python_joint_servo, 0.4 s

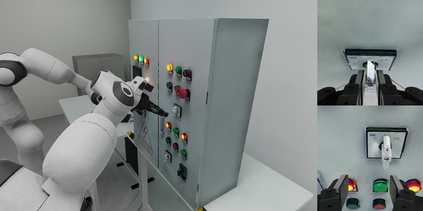R joints 87 -60 -52 -138 -94 119 25, 544 -132 469, 83 0 -56, 0 -100 0, 45. L joints 17 -13 -24 -141 -4 166 -51, 586 187 336, 61 -1 -79, 2 -100 2, 13. Camera 106 -818 835, 48 79 -38, 85 -52 0
right.servo_j([1.513, -1.042, -0.907, -2.417, -1.636, 2.082, 0.434])
right.gripper.move(0.045)
left.servo_j([0.295, -0.234, -0.419, -2.461, -0.077, 2.902, -0.886])
left.gripper.move(0.013)

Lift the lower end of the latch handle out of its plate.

right.servo_j([1.635, -0.941, -0.963, -2.437, -1.691, 2.072, 0.621])
left.servo_j([0.296, -0.234, -0.420, -2.459, -0.077, 2.898, -0.889])
left.gripper.move(0.000)
